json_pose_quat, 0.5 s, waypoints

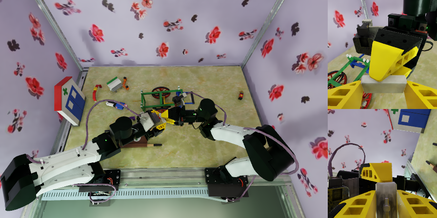R 216 -8 231, -2 100 2, 17 2 -99, 23. L 201 7 231, 53 -82 -20, -84 -51 -17, 47. Camera -106 -5 847, 50 -1 -86, -1 -100 0
{"right": {"position": [0.216, -0.008, 0.231], "rotation": [0.712, -0.697, -0.063, -0.054], "gripper": 0.023}, "left": {"position": [0.201, 0.007, 0.231], "rotation": [0.253, 0.647, -0.425, 0.580], "gripper": 0.047}}

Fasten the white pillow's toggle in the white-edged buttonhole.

{"right": {"position": [0.215, -0.008, 0.232], "gripper": 0.035}, "left": {"position": [0.200, 0.007, 0.231], "gripper": 0.003}}
